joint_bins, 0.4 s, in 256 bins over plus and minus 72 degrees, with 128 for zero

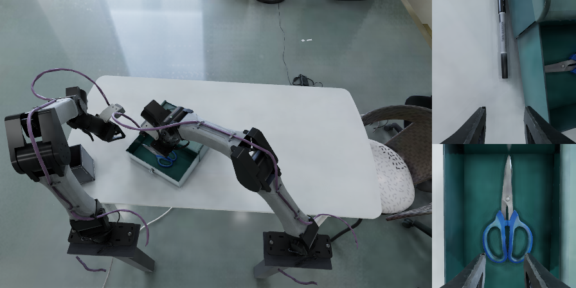R joints 58 135 118 -51 -2 -5, 289 156 101, 17 33 -93, 89 -46 0, 31. L joints 17 104 65 -44 31 48, 347 329 82, 25 -46 -85, -57 -78 26, 31. Camera -171 -38 918, 51 1 -86, 5 -100 2

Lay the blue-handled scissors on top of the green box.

128 130 118 144 128 128 85 121 133 121 149 126 116 72
